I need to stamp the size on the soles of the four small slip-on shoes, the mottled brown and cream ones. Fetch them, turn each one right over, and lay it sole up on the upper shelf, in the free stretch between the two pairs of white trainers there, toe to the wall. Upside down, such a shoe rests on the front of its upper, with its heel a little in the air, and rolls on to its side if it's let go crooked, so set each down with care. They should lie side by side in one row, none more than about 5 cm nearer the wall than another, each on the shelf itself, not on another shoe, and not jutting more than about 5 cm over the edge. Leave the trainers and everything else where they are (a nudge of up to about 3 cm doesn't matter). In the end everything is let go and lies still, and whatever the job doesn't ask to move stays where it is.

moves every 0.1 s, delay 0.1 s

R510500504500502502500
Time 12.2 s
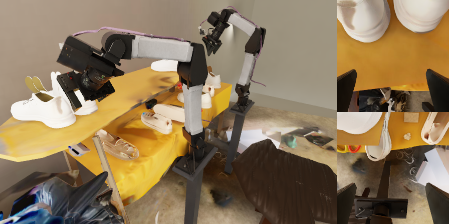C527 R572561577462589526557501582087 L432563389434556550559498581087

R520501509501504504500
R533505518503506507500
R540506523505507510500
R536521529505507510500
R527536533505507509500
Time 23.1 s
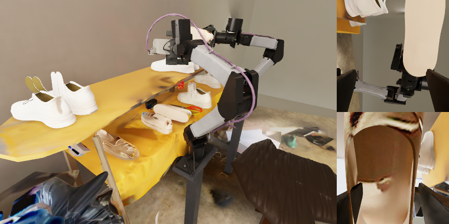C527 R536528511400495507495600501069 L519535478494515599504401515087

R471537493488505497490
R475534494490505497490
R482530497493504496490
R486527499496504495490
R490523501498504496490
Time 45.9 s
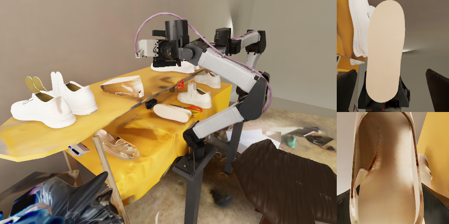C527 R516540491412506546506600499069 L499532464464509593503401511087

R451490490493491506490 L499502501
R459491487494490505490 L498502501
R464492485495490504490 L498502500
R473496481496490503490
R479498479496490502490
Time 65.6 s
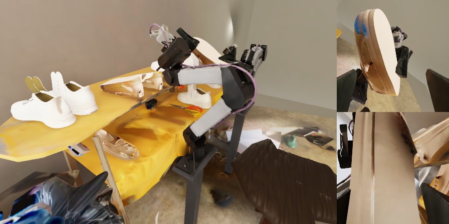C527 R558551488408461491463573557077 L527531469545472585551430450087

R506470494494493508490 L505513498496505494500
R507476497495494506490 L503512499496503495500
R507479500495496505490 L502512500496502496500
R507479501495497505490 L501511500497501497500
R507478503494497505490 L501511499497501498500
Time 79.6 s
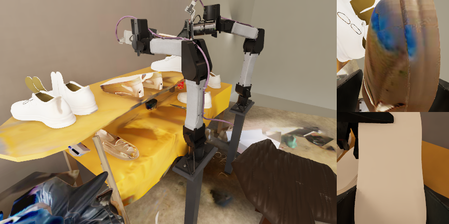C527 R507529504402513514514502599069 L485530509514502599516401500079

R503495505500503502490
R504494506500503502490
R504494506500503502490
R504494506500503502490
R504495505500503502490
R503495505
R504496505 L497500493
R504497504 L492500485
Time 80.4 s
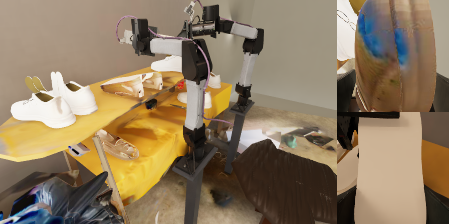C527 R506529503402512513513503599069 L485529509515502599516401500087

R504498503 L486500469
R503499502 L480500455
L478499442
R500502499 L481498436498500500500
R496511498499502496490 L502495439496497503500
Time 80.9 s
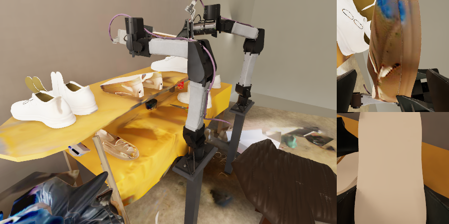C527 R507528505402511515515503599069 L479527494512502599516401500087

R494518498498504492490 L521491445495494508500
R489531498497509487490 L536494446494491514500
R482537496495513485490 L537500444493488518500
R477544493493516484490 L531518444491486520500
R475549491492518484490 L524534447488484521500
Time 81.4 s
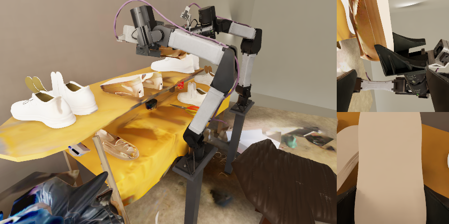C527 R506539504407527523523498597069 L493524469500512599517402512087

R475544489492517489490 L510553453486483521500
R475538487492515494490 L499562457484483522500
R479531490493511498490 L486571462483484521500
R482526495494509500490 L478574465482486521500
R486521501496507501490 L474576465481488519500
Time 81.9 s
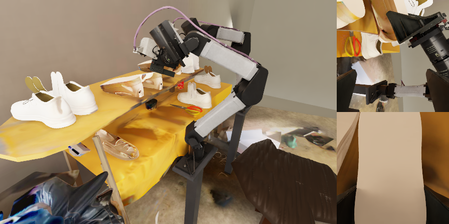C527 R499557500417545534537498593069 L502545450473527592529411535087

R488521503498505501490 L474575464481490517500
R491522505500504498490 L474574464481492517500
R496521505501504496490 L475574463480493516500
R496513504501504498490 L477573463480495514500
R496513504501503498490 L476572462480496514500
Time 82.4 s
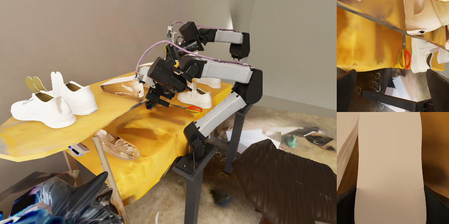C527 R497560498416543534538502592069 L493576436453541579533426558087

R496513505501503497490 L477572462480497512500
R496513505501503497490 L479572461480497510500
R496512504501503498490 L480573461480498508500
R497510504501503498490 L482574460480498506500
R499505504 L484573462480498504500
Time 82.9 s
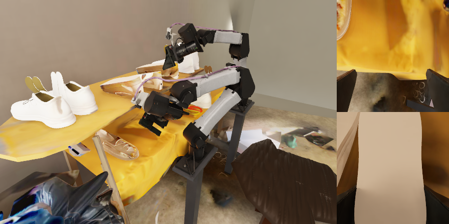C527 R496562498417544535540501592069 L483604421441550563539449577087

R500502504 L486572464479498502500
R499498502 L487565473480499501500
R499498501 L490561480481499499500
R500498500 L491551492482500497500
R500497500 L493545501483500496500
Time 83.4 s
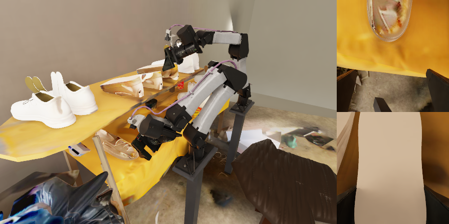C527 R496563499419545537541500591069 L473629410434558547542477588087

R500497500 L492536507484498495500
R500497500 L491530509486495494500
R500497500 L492524509488494494500
R500497500 L492519506490492494500
R499497499 L495515503492492495500
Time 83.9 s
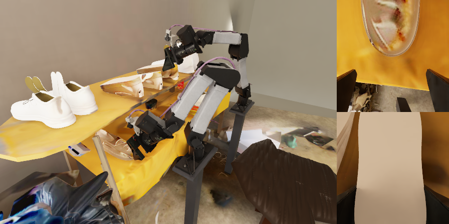C527 R496563499419545537541500591069 L467638417434565538547497588087

R499497500 L494511501493493497500
R499497499 L495507497495494498500
L497506495497495497500
L498505494498496498500
L498504496499497498500
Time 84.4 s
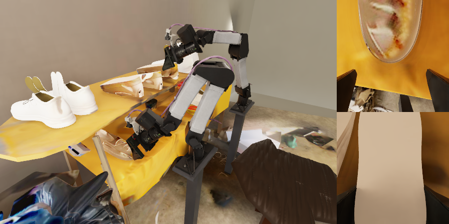C527 R496562499418545537541501591069 L466640418434568532544501590087

L498504497499498498500
L499504497499498498500
L498502498
L496499499
L497498499
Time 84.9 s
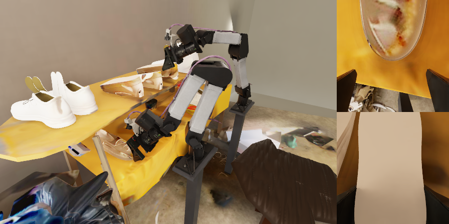C527 R496563499419545537541501591069 L466642417435570530542501591087

L497498500
L496497500
L497498500
L498499500
hold
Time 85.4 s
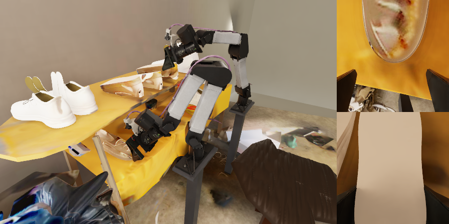C527 R496563499419545537541501591069 L465641417434569530542501591087

hold
R500503500
R500506500
R501507500
R501510500
R502515501
R503514501
R504513502
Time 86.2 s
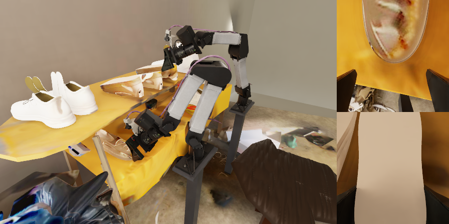C527 R495564499418544537541501591069 L465641417434569530542501591087

R504510502
R504508502
R505507502
R506509502
R506509502
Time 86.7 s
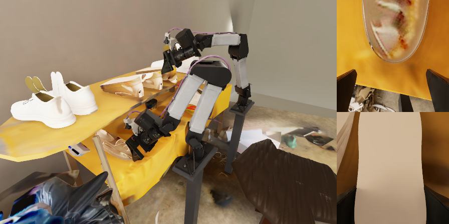C527 R494567499418544537542501591069 L465641417434569530542501591087

R507511502
R507514502
R507514502
R500500500500500500490
hold
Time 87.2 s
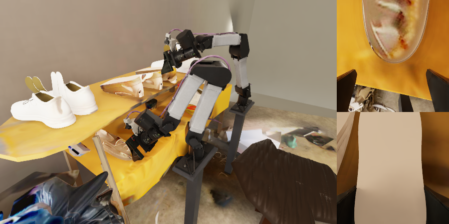C527 R494567499418543537542502591069 L465641417434569530542501591087

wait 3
R500503500
R500505500
R500507500
R500510500
R501512500
R502515501
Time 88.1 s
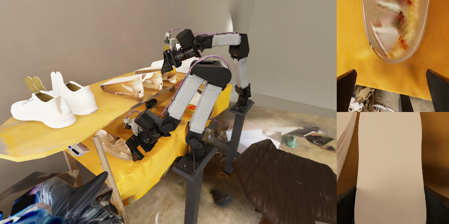C527 R493567499417542537542503591069 L465641417434569530542501591087

R503515501
R503513501
R504513501
R504512501
R504512501
R504512501
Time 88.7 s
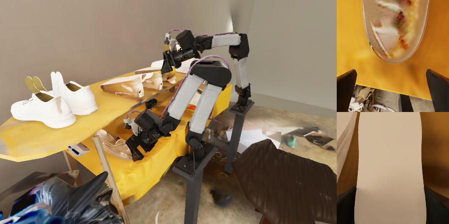C527 R493567499417541537542504590069 L465641417434569530542501591087

R500500500500500500490
R500500500
hold
hold
R500500500500500500519 L493500503501500501500
R500500500500500500519 L486500506502500503500
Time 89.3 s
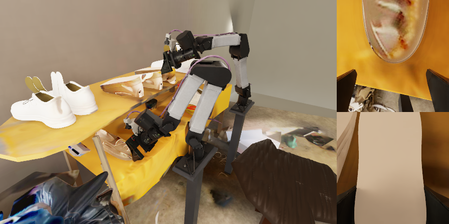C527 R493568499417541537543504590069 L465641417434569530542501591087

R500500500500500500516 L480500509504500506500
L478499511505500508500
R507492497501500502500 L481500512506500507500
R514485493502500503500 L484500513506501506500
R523475492503500505500 L486500512506501506500
